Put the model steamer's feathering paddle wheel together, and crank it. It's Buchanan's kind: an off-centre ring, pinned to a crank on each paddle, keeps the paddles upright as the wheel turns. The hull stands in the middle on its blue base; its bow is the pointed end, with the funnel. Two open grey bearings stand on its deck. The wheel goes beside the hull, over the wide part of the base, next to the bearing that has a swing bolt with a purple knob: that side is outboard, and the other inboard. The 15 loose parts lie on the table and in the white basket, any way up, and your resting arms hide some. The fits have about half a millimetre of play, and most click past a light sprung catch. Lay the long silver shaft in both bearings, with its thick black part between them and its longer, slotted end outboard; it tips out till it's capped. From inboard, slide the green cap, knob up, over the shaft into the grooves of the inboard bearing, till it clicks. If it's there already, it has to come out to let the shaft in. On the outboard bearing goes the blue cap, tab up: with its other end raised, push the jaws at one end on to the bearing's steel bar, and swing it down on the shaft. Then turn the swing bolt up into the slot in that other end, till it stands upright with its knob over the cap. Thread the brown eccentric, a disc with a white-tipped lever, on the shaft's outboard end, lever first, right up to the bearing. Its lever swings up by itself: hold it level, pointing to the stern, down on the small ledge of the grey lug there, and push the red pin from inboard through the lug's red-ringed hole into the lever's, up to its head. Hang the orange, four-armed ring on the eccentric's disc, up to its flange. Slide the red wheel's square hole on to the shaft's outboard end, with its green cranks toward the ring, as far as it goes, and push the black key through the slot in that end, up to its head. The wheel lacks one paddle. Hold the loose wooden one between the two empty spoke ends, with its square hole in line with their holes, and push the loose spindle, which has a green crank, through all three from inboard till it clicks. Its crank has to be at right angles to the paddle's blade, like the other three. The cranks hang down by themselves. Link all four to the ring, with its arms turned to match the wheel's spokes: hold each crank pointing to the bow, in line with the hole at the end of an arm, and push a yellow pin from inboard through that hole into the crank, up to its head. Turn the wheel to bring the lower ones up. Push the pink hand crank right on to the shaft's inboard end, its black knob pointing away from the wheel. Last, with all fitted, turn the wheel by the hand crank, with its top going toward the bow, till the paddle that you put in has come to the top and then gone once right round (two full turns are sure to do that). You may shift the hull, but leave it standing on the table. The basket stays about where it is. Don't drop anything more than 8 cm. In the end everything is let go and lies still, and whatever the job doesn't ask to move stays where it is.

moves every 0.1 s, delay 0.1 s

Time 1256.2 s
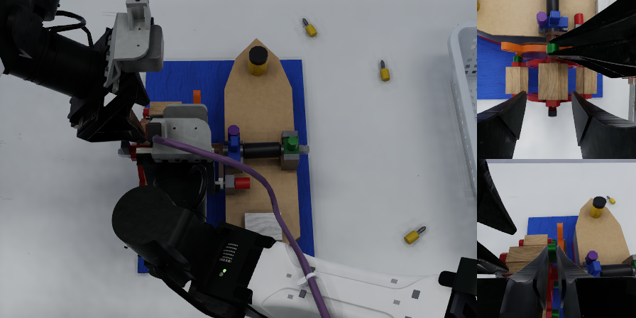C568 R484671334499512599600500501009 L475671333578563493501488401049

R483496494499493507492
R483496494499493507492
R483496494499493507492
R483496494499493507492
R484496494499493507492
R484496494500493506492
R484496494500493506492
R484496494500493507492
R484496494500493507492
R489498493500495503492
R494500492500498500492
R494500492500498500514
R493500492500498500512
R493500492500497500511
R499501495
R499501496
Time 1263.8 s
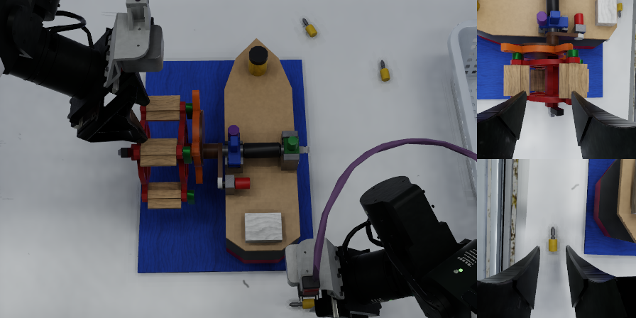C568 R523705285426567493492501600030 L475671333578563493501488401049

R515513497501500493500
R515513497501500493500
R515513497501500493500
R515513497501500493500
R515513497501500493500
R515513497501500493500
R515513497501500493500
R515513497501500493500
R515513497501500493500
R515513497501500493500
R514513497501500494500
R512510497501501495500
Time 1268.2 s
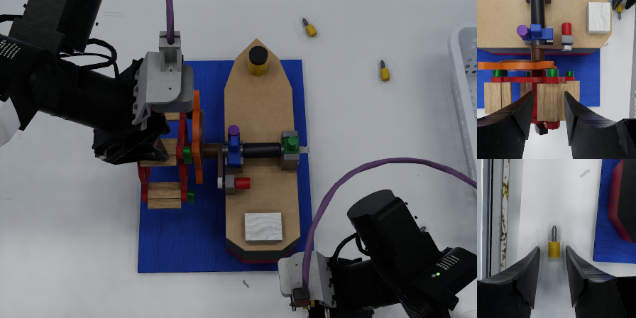C568 R523716284429570492490501599030 L481673326576565498501496400033

L501497501
hold
hold
hold
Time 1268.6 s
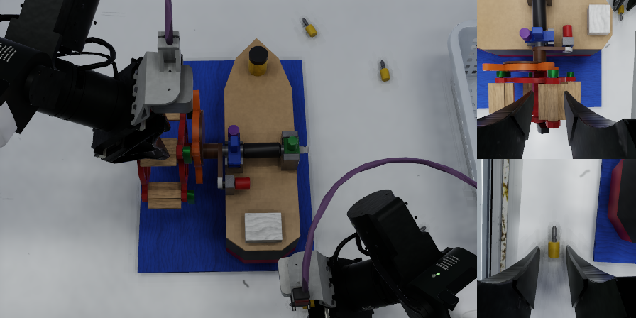C568 R523716284429570492490501599030 L482672326576565499501498400033

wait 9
R501500500 L499503503
R502500502499501500500 L498506504501499499500
R502500502 L499509504
R503500503 L498513503
R503500503 L497516500
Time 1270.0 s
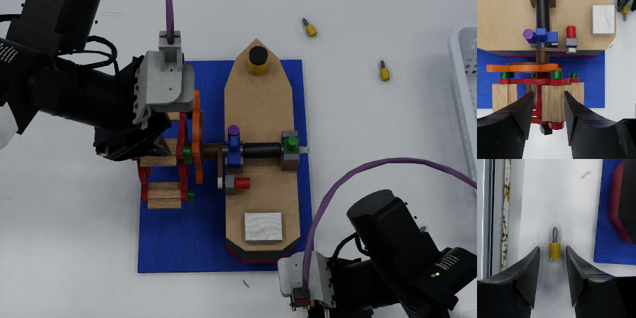C568 R523716284429570491490502599030 L482673327576565501501500400033

R503500504 L497517499
R503500503 L497517499
R503500503 L497516500
R503500504 L497512500
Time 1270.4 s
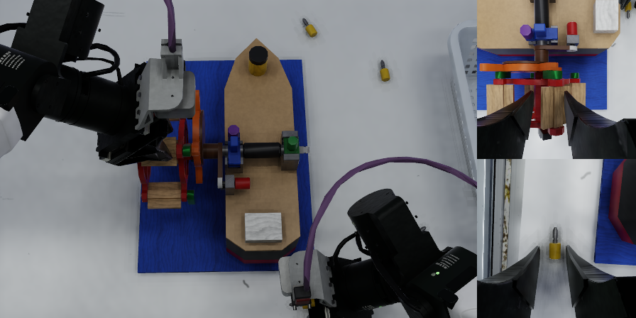C568 R523716284428569491490502599030 L482676327576565500501499400033

R503500504 L497509500
R503500504 L498506497499500500492
R503500503 L498506495499500500492
R503500503 L498505493498500500487
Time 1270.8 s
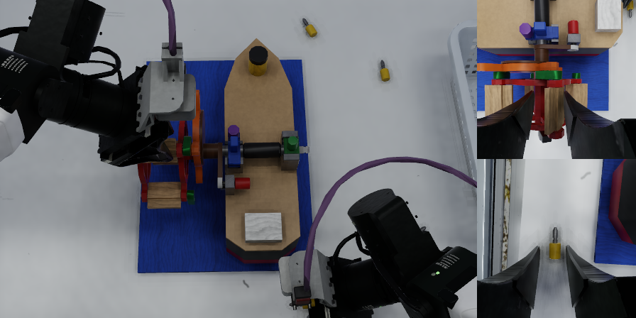C568 R523716284428569491490503599030 L482678327576565501501500400029

R503500503 L498505491499500500492
R503500503 L498503492499500500494
R503500503 L499502493
R503500503 L499498495
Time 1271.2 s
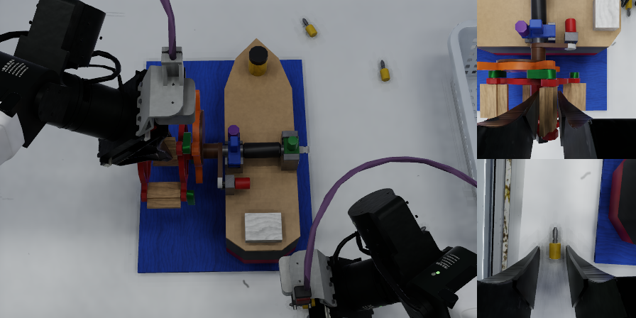C568 R523716284428569491490503599030 L482678326576565500501499400019

R503500503 L499495495
R503500503 L498495496
R503500503 L498492496
R502500504 L498489496
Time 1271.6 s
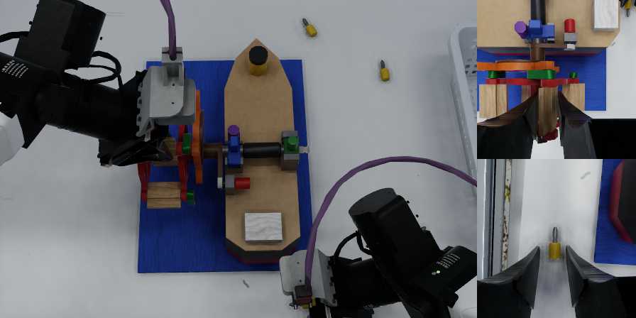C568 R523716284428569491490503599030 L482678326576565500501499400018

R501499504 L499487496
R501499504 L499485497
R501499504 L499485497
R500499504 L499486497
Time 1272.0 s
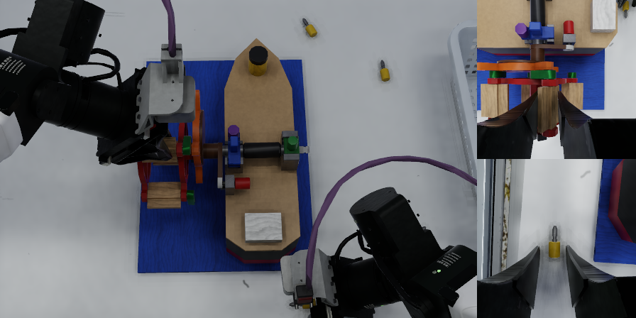C568 R523716284428569491490503599030 L482676326576565500501498400018

R500499503 L499488497
R500499503 L498492496
R500499503 L498494496
R500499503 L498495496
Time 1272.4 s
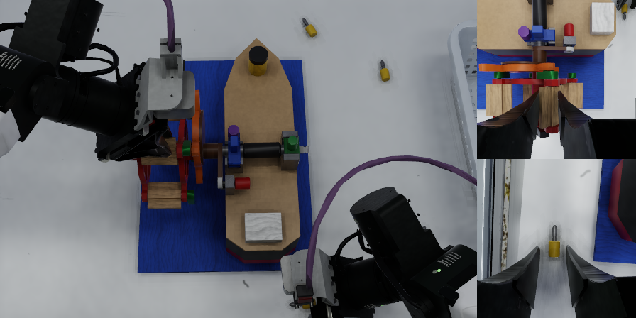C568 R523716284428569491490503599030 L482675326576565500501499400018

R500499503 L498494496
R500499503 L499494496
R500499503 L499494496
R500499503 L499494497
R500499503 L499494497
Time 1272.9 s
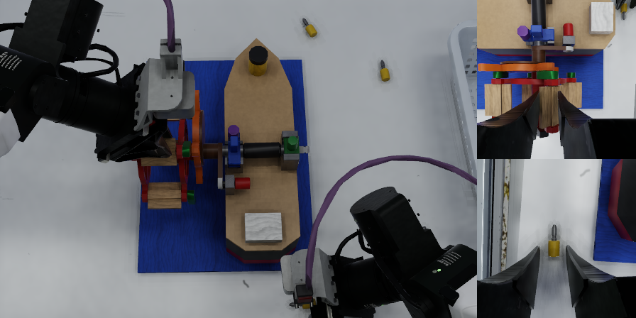C568 R524716284429569491490503599030 L482675326576565500501498400018

R499500502 L498494497
L499494497
L499494496
L499494496
R499500501501500500470 L498494496
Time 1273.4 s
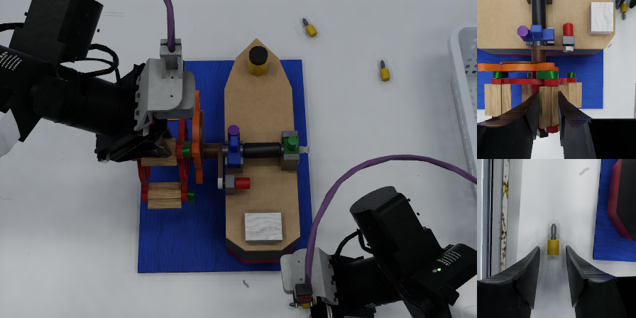C568 R524716284429570491490503599030 L482675326576565500501498400018

R499500501501500500470 L497493496
R499500500500500500480 L497492496
R499499499500500501489 L497492495
R499499499500500501489 L497492495
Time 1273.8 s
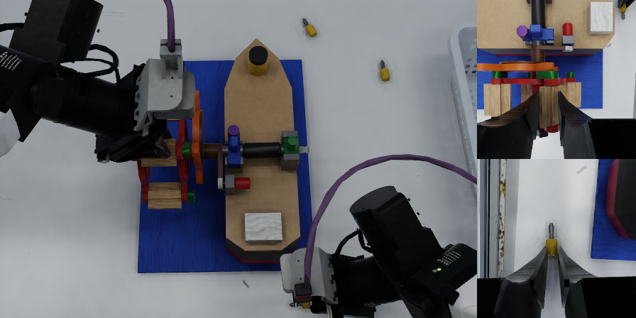C568 R524716285430571492491502600012 L482675325576565500501498400018

R499499499500500501489 L497492495
L497493496
L497493496
L498494496
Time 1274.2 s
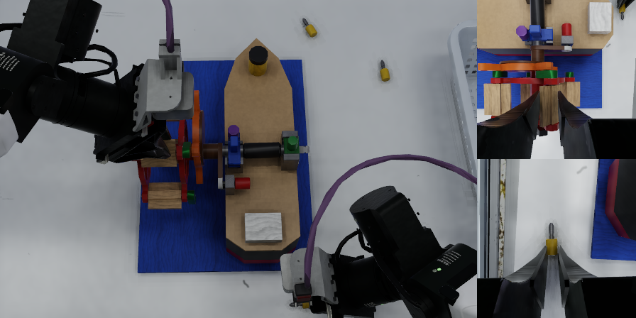C568 R524716285430571492491502600012 L482674325576565500501498400018

L498494496
L498494496
L498494496
L498494497
L498495497
L498496498
L499498499
L499498500
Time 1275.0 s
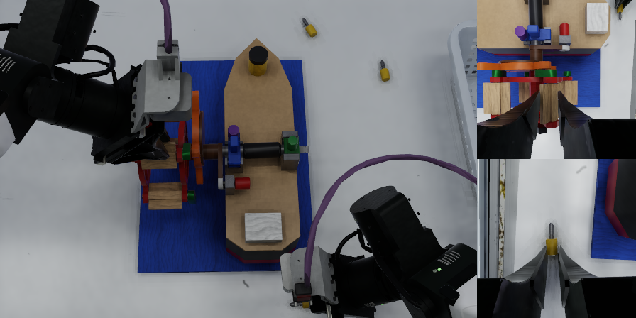C568 R524716285430571492491502600012 L481673324576565500501498400018

L499498500
L499498500
L499498500
L499498500
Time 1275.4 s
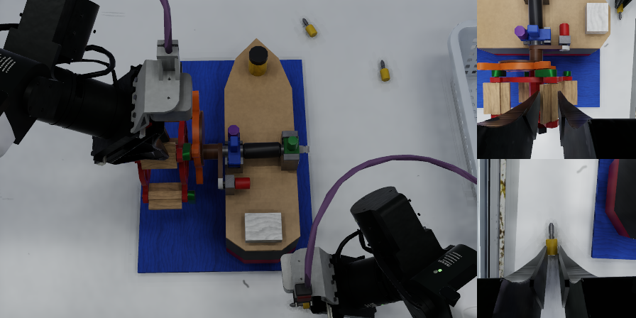C568 R524716285430571492491502600012 L481673324576565500501498400018

L499498500
hold
hold
hold
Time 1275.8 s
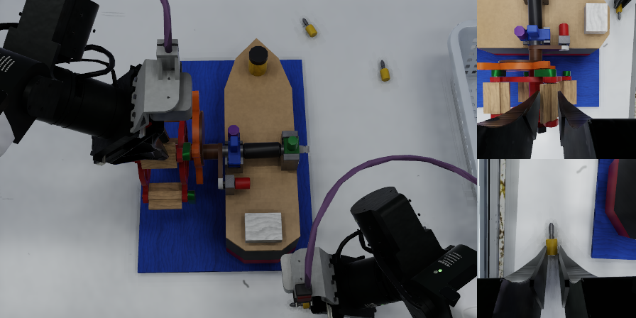C568 R524716285429570493491502600012 L481673324576565500501498400018

hold
R499494497500499500490 L499500500501500499491
R498489495500498500490 L499500500501500499491
R498483495 L500502500500500499493
R499480495 L500504500
R499473499500498499490 L500507500
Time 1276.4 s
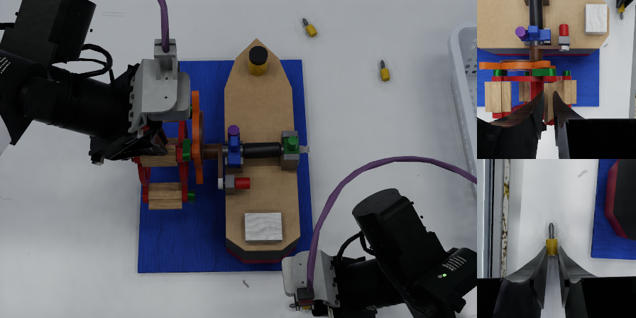C568 R524714284429570493490500600012 L481672324576565500502499400009

R497465503502498499490 L500508500
R496459507506498499490 L500508499
R496457510509498499490 L501508500
R497459515512498499490 L501508499
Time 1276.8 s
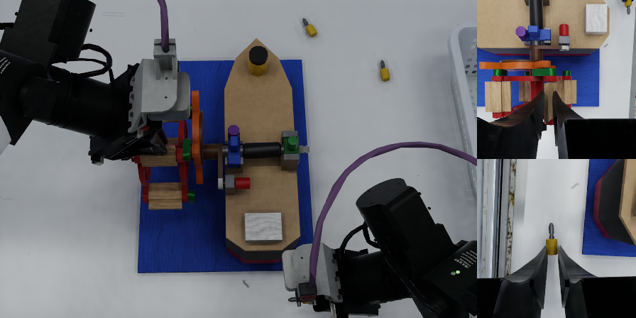C568 R522703286427568495489496599012 L481672324576565501502499400009

R497461519513498498490 L500508499
R495464524515498498490 L500506504
R494466527516498498490 L500504509
R491468530517498498490 L500503515
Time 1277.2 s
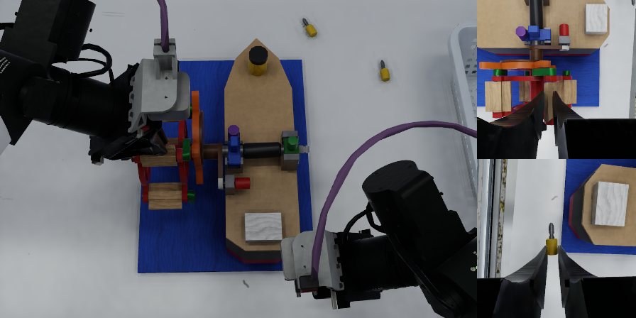C568 R520693290426568502489485598012 L481672324576565501502499400009

R489470534517499498490 L500502519
R486473539517499498490 L501506520
R485476544517500499490 L501509517
R487481537515500499490 L501510512497502500500
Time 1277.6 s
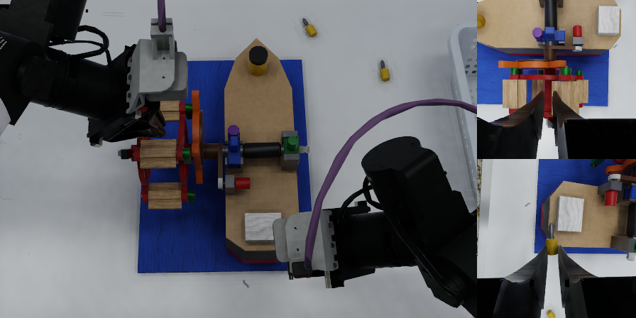C568 R517685299426567510488473596012 L480670330576565503503501400009

R485481542516501500490 L502510511497502500500
R482480546518501501490 L502511511498502499500
R482479547518501501490 L502511511
R480480552519501502490 L501513512497501499500
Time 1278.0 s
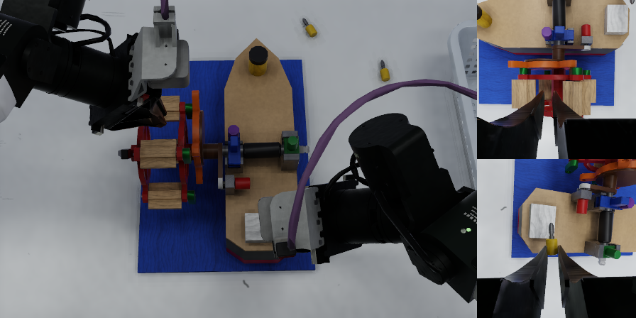C568 R513682308426565517488463592012 L480671334575566502503501400009

R480480554519502502490 L502513514497501499500
R482482550518502502490 L502512513498502499500
R482484554519503502490 L502515513498502499500
R482485556520503502490 L502517513497502498500
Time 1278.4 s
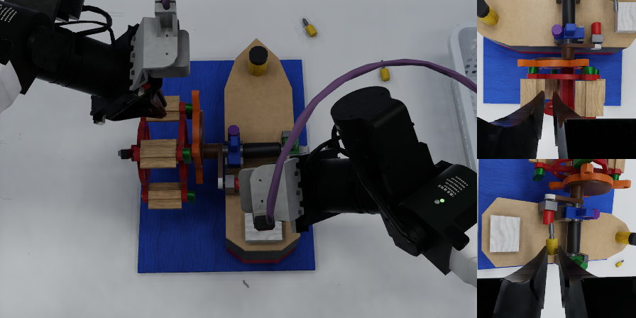C568 R509680318426562524489453588012 L480672337575566503503501400009

R486485548517503502490 L503515510497502498500
R486486549517503502490 L503515510498502498500
R486486549518503502490 L503514509498502498500
R482487551519503502490 L504512508499502498500
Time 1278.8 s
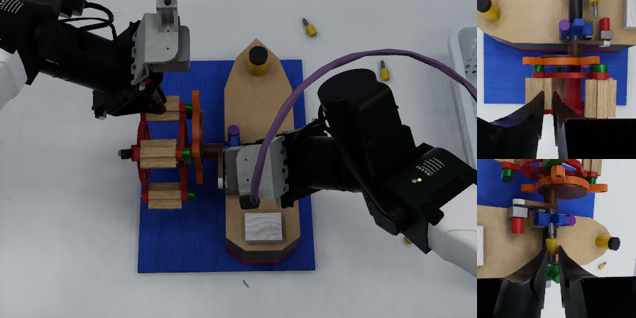C568 R505681328425559531490445583012 L480675339575566502503500400009

R480490550519503501490 L504512508499501498500
R485488539516503501490 L504511506499501498500
R486490534514503501490 L504509506499501497500
R485488531513503501490 L504510505499501498500
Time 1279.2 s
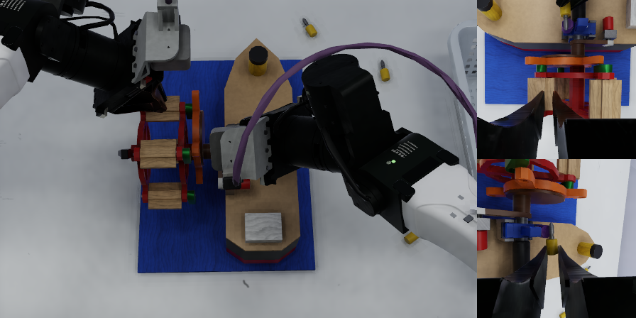C568 R502683336426556536491438578012 L480675340575566502503500400009

R485488529513503502490 L504510504498501498500
R484491525511503501490 L504510504498501498500
R484491519510502501490 L504510504498501498500
R484491516509502501490 L504510504498501498500
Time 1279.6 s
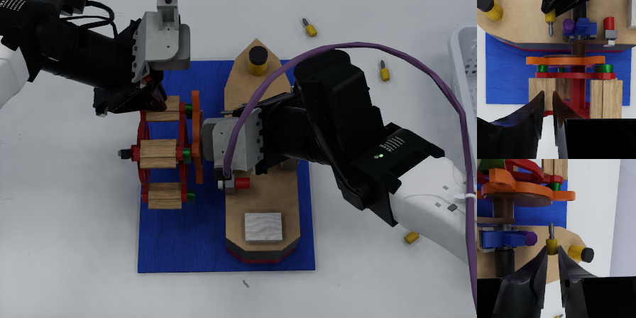C568 R499683341426553541493434575012 L480675341575566502503500400009

R486491515508502501490 L504510504498502498500
R487491515507502501490 L504510504498501498500
R486492514506502501490 L503509504
R487492513506502501490 L503505503
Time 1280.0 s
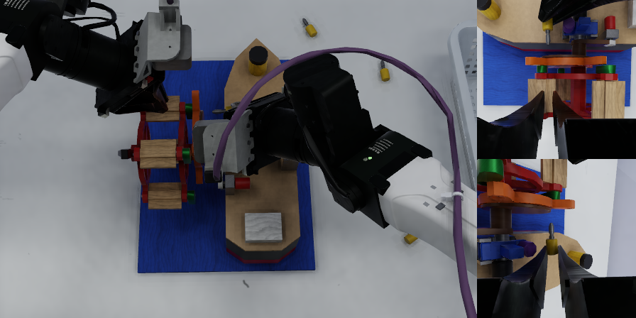C568 R497684342426553542493432573012 L480677341575566501502499400009

R487491512506502501490 L502503502
R489490512505502501490 L502503502
R491490513505502501490 L502504502
R492490513505502501490 L503504502
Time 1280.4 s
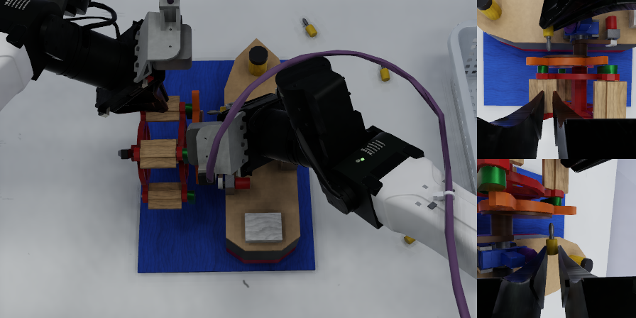C568 R495685342426553542493432573012 L480677341575566501503499400009

R493490512505502501490 L503504502
R493490512505502501490 L503504502
R493490512505502501490 L503504502
R493490512505502501490 L503504501
R493490512505502501490 L502504501
R493490512504502501490 L501504501
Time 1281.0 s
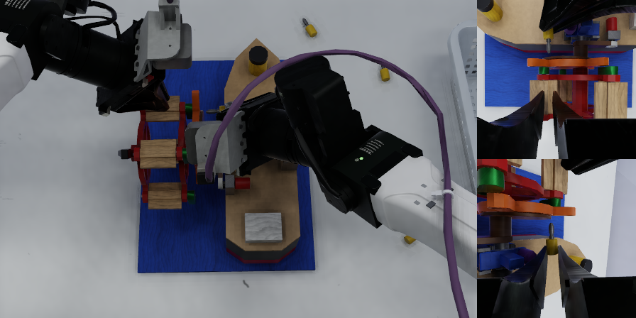C568 R495685342426552542493432573012 L480677341575566501502499400009

R494491510504502501490 L501504500
R496493507503501500490 L501504500
R498497504 L500504500
R498497503 L500504500
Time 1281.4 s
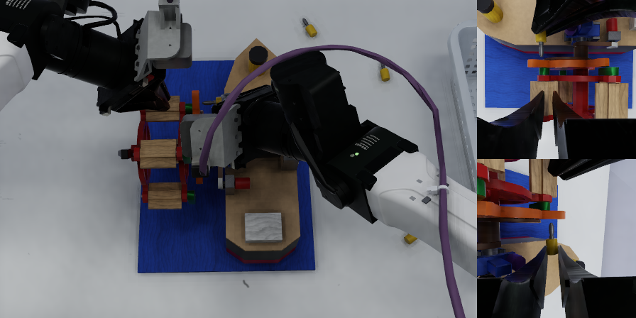C568 R494683344426551544494430571012 L481677342576565501502499400009

R498498502 L500504500
R498498502 L500504500
R498498502 L500504500
R498498503 L500504500
R498498503 L500503500
R498498502
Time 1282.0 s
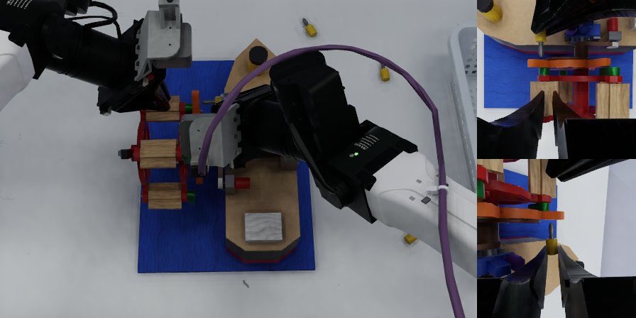C568 R494683344426551545494429571012 L481677342576565501502499400009

R499499502
R499499502
R499499502
R499499502
R499499502
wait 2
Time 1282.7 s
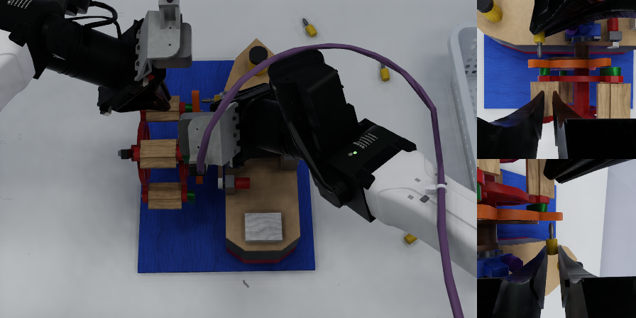C568 R494682345426551545494429570012 L481677342576565501502499400009

hold
hold
hold
L501502502500501500524
L503503506500501500524
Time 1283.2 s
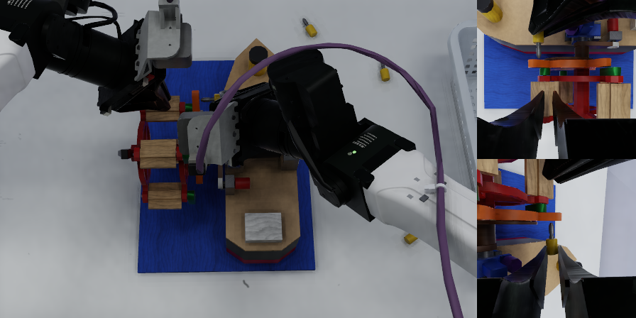C568 R494682345426551545494429570012 L481677342576565501502499400012

L503504509500501500518
L504502513
L503500512
L502501509503500499500
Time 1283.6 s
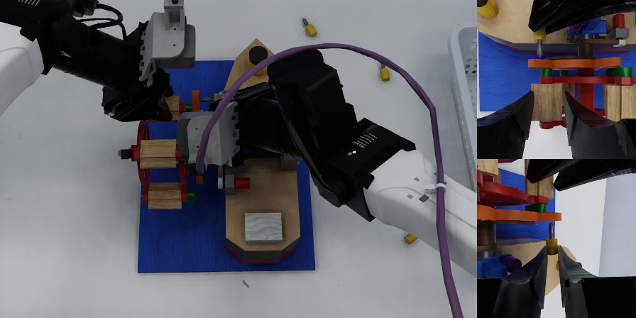C568 R494682345426551545494429570012 L481681343575566498501496400032

L501503505
L501505504
L500509501
L500510500
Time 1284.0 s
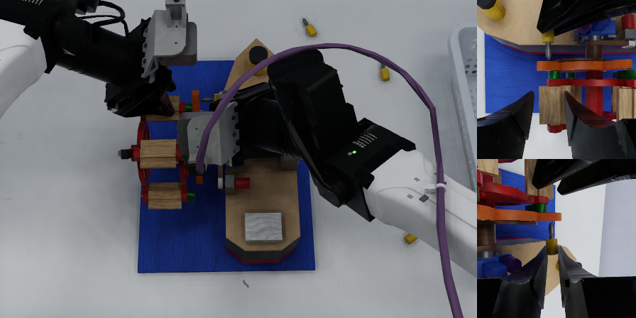C568 R494682345426551545494429570012 L482682345576565500501498400032

L500511500
L500511500
L500508501
L500505501
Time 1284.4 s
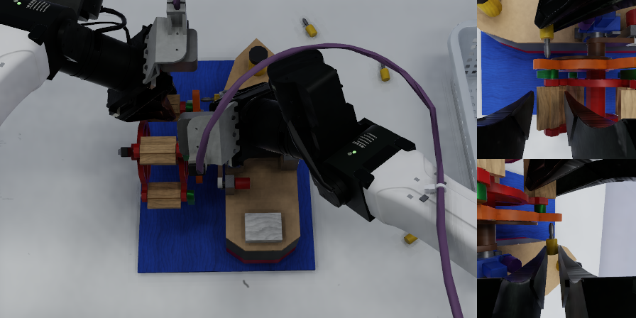C568 R494682345426551545494429570012 L482685345576565500501498400032

L501501498500500500484
L502500494500500500484
L502500492500500500488
L501498493
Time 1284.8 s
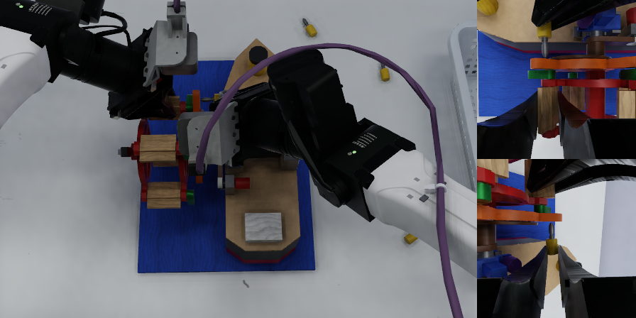C568 R494682345426551545494429570012 L482687344576565499501497400017

L502495494
L502492495
L502487495
L501483495
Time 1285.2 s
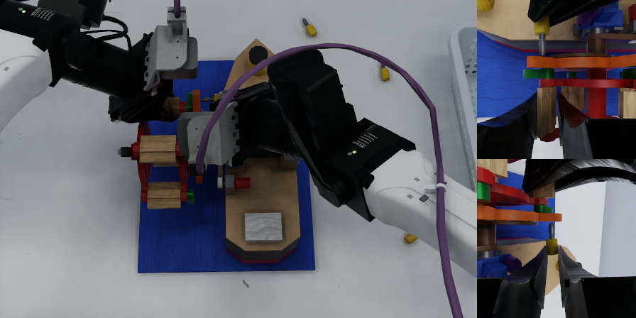C568 R494682345426551545494429570012 L482688344576565499501497400017

L500480495
L499476496
L498473496
L499471496
L499473497503499500500
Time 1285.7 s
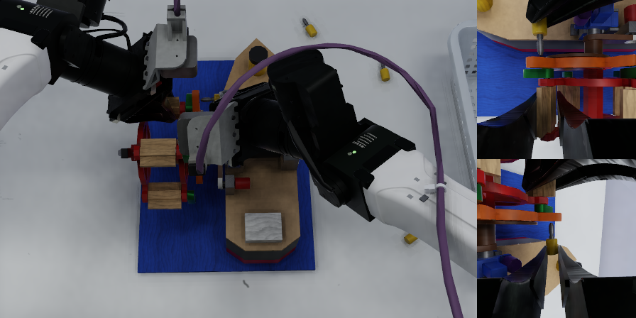C568 R494682345426551545494429570012 L481687343576565498501496400017

L499477498503499500500
L499479498503499500500
L499480498503499500500
L499480498503499500500
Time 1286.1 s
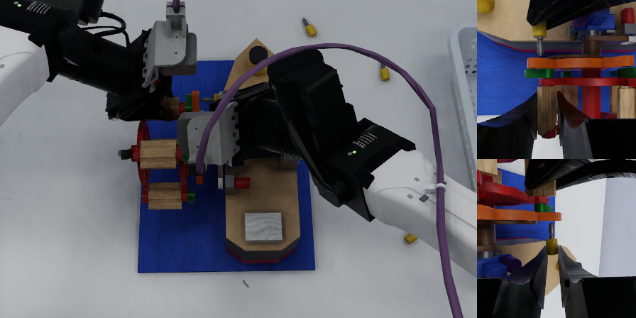C568 R494682345426551545494429570012 L481686343576565498501496400017

L499480498503499500500
L499480499503499500500
L499480498503499500500
L499481499503500500500
L499486499
L500488500
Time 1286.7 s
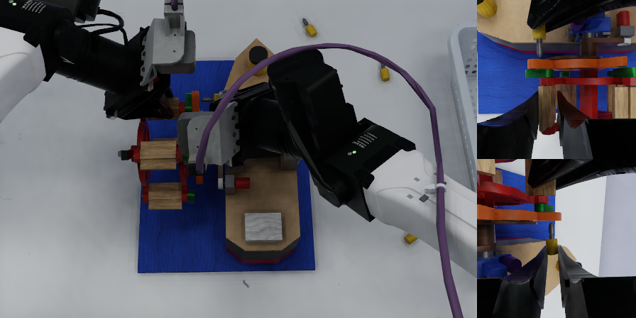C568 R494682345426551545494429570012 L481683343576565499501497400017

L500490500
L500490500
L500491500
L500491500
L500491500
L500491500
L500491500
L500491500
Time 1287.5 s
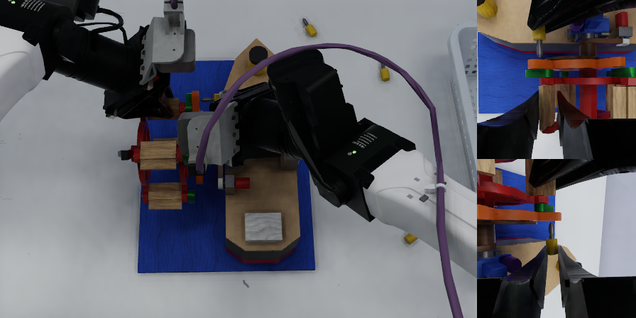C568 R494682345426551545494429570012 L481683343576565498501497400017

L500493500
L500495500
L500497500
hold
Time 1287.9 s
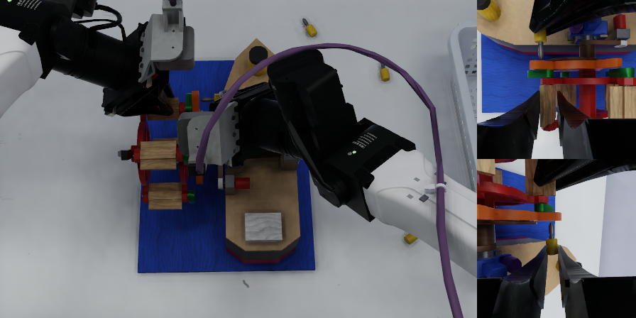C568 R494682345426551545494429570012 L481681343576565499501498400017

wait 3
R501499501 L500498500
R502499503 L499497500
R502499504 L499498500501499501482
R502499504500501500490 L499499500501499501482
R502501503 L500500499500499501490
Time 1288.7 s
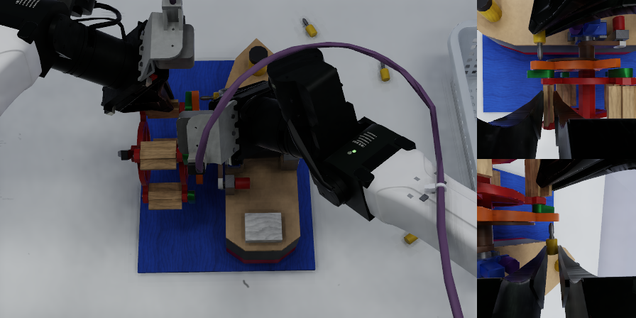C568 R493682345426550545494428570012 L481680343576565499501498400007

R502502503 L500501500
R503502503 L499502500
R503501503 L499502500
R503501502 L500500498
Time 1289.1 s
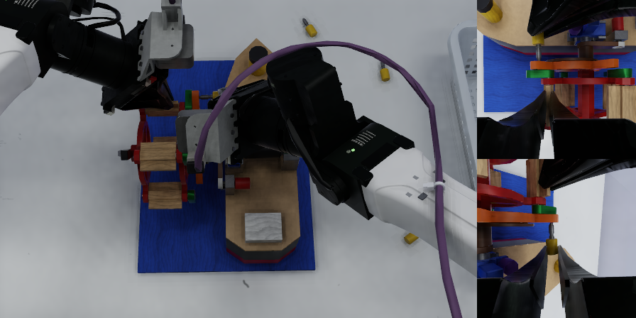C568 R493682346426550545494428570012 L481680343576564500501498400005

R503500502 L501497497
R503500502 L501497496
R503501502 L502495495
R502501502 L502494494
